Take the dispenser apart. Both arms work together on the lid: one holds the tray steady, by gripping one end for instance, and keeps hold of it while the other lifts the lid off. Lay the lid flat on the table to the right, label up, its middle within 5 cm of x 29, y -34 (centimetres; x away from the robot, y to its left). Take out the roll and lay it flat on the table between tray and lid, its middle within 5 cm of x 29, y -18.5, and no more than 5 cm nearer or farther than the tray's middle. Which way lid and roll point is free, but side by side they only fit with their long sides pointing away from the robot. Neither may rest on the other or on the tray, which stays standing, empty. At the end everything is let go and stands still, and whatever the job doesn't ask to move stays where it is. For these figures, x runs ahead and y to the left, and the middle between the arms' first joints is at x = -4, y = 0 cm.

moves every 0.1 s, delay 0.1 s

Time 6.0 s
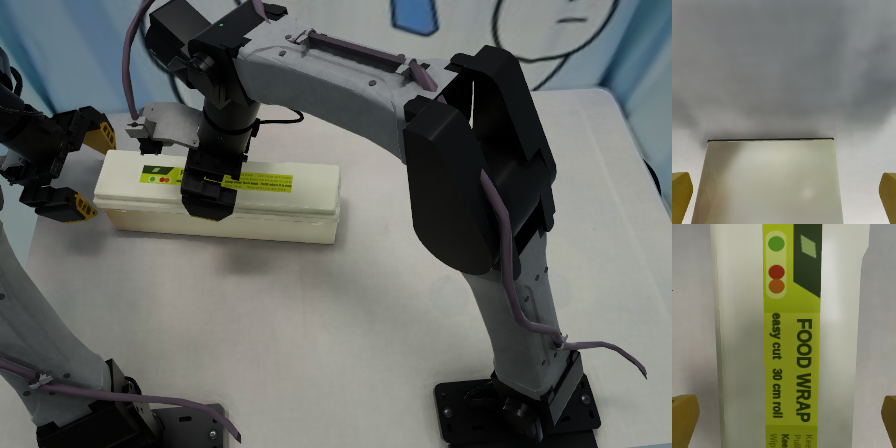C563 R463637335467595500504501600094 L422649338538593499506499600094

R505509498 L511516490496501498500
R505510498 L512513491496501499500
R505510498 L512511491497501499500
R506508497 L513511491497501499500
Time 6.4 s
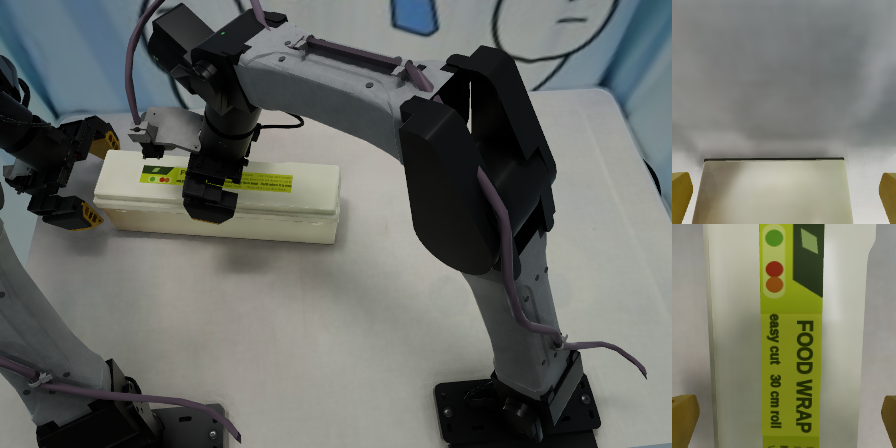C563 R463639335467594500504501600094 L422652338538593499505499600094

R505506498 L515510491497501499500
R505505498 L515508492497501498500
R505503498 L513505492497502498500
R505503498 L510503493497502499500
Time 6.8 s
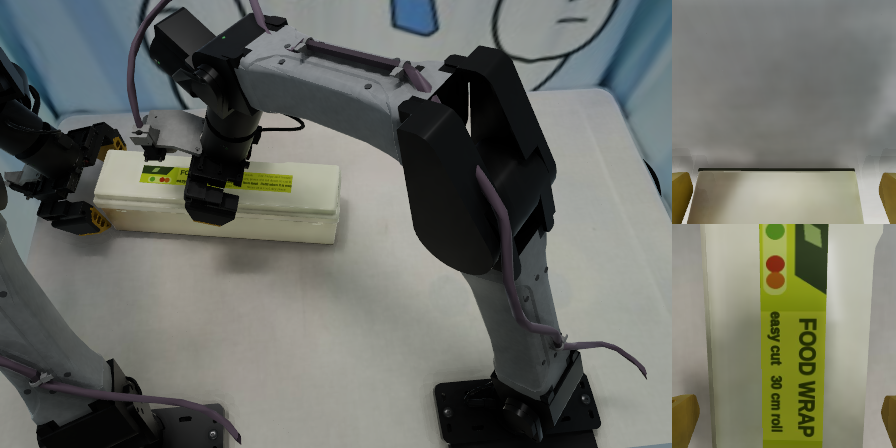C563 R463640335467595500504501600094 L424655337538592498505500600094

R505503498 L509503493
R504501499 L508503494
R502498500 L508503494
R501496501 L506503494
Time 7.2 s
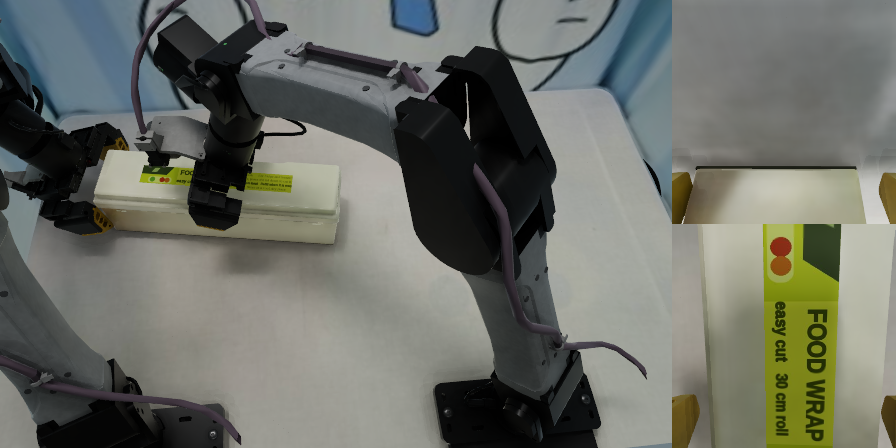C563 R464642334469595499504502600094 L425655337538592497505501600094

R501495502 L503502496
R500494502 L501500498
R500494502
R500495501
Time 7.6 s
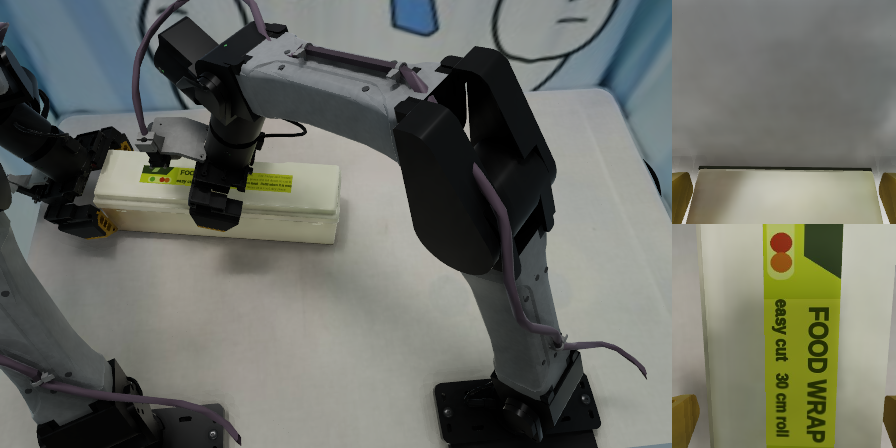C563 R464642334469595499504502600094 L427656336539592496506502600094

R500495501
R500497501
hold
hold
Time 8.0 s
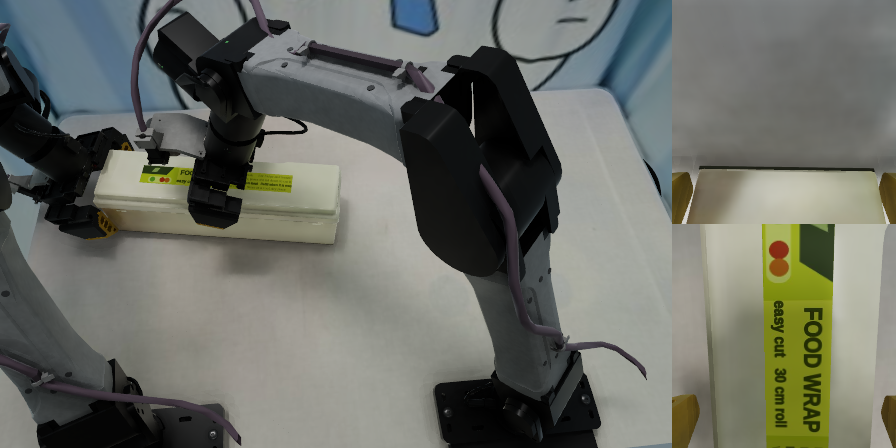C563 R464641334468595500504501600094 L427656336539592495506502600094

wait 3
R500501500500500500493 L499499500501500500493
R500501500500500500493 L499499500501500500493
R500501500500500500486 L499498500501500500486
R500501500500500500486 L499498501501500500488
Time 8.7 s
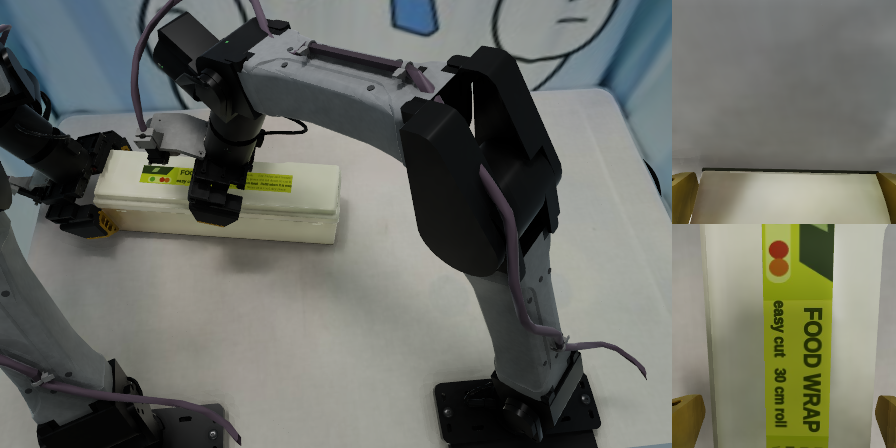C563 R464641334468595500504501600085 L427656335539592495506503600085

R500501500500500500486 L499498501501500500494
R500501501500500500486 L499498500
R500501501500500500493 L499498501
R500501501501500500493 L499498501
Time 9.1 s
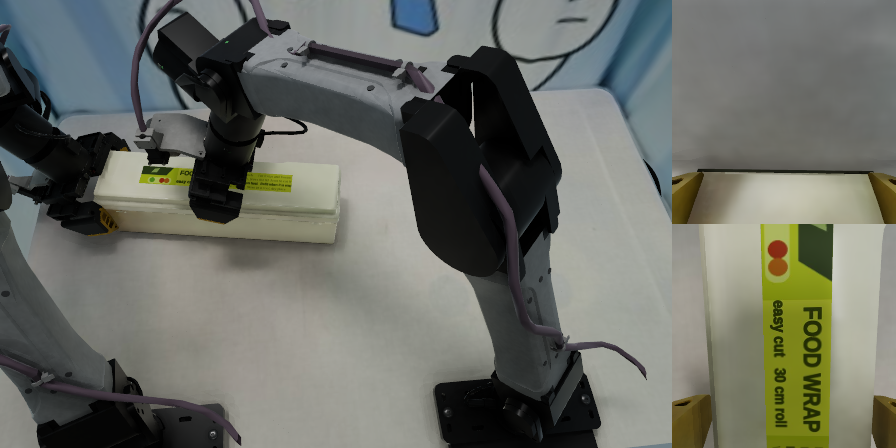C563 R464641334468595500504501600079 L427656335539592495506502600080

R498494502501500501493 L500498501501500500506
R497488503502500502490 L500498501
R500483503 L500498501
R504480503501500501490 L500498501
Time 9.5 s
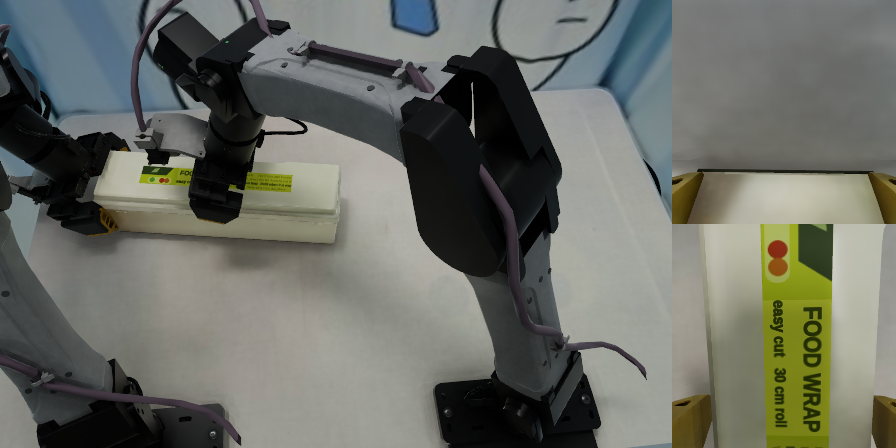C563 R464641334468595500504501600079 L427656335539592495506502600080

R506477502 L500498501
R504476501 L500498501
R505474502502499502490 L499498501
R506474502502499503490
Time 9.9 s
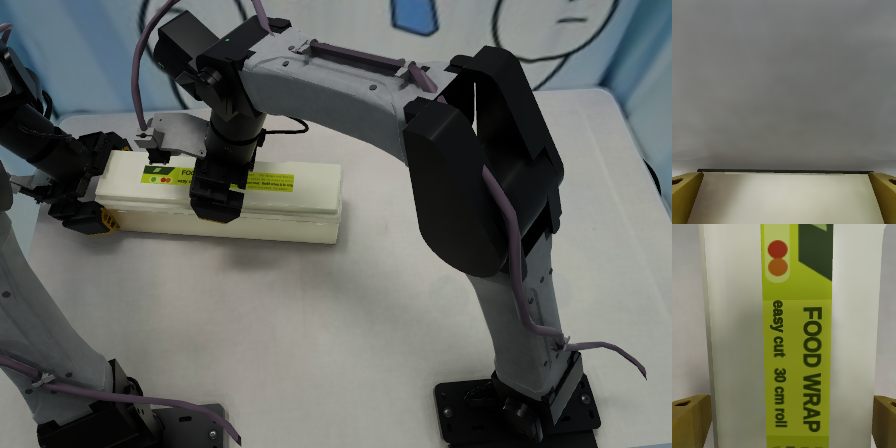C563 R465640334469595500505501600079 L427656335539592495507502600080

R507473501502499503490 L498500501
R508472501502498503490 L497501500
R510472500501498502490 L497502499
R508474501501498502490 L496503499
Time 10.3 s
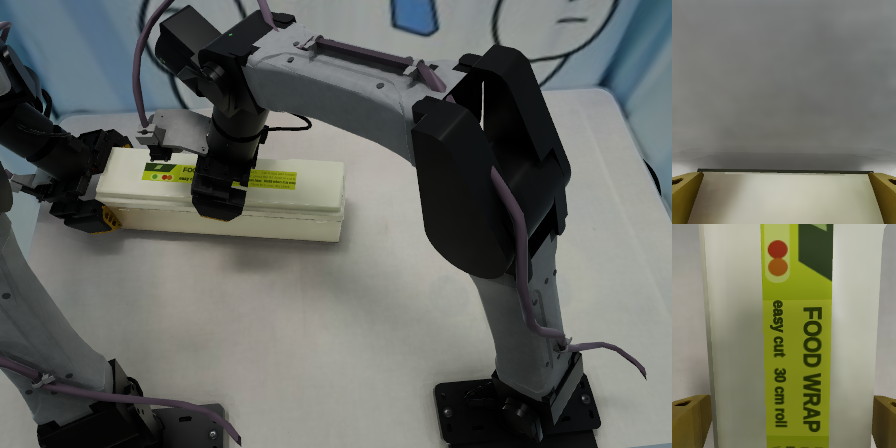C563 R466638334469595500505501600079 L429654336541591496507501600080

R507475501502498503490 L495504499
R504477502502498503490 L494503499499499503500
R500484502502498503490 L498502499
R499491501 L502501500
